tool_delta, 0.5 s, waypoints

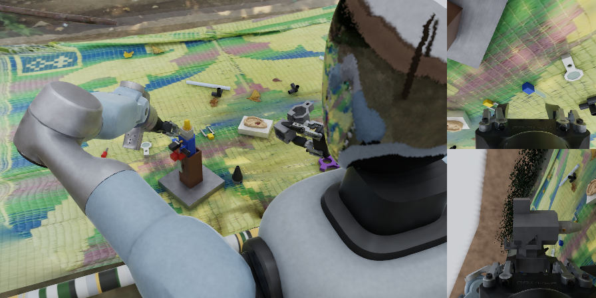R 156 656 817, -78 15 61, 26 96 11, 43. L -167 805 988, 21 76 61, -95 2 31, 59. Camera 883, 0 66 75, 100 0 0

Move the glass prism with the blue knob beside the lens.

R500500500500500500457 L516504531500501500501
